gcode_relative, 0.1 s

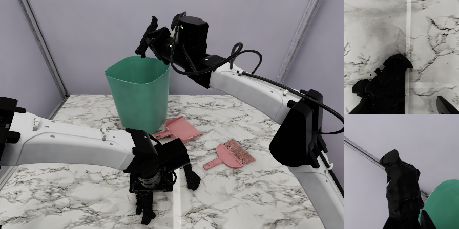R 520 71 379, 74 67 8, 44 -39 -81, 27. L 211 56 28, 31 1 -95, 3 -100 0, 74. Camera -90 -1 568, 77 -1 -64, 0 -100 1

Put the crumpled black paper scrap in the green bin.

T1 G91 G1 X0.5 Y0.3 Z-1.6 A0.0 B0.0 C0.0 S0.0
T2 G91 G1 X0.0 Y0.2 Z-0.6 A0.0 B0.0 C0.0 S74.9
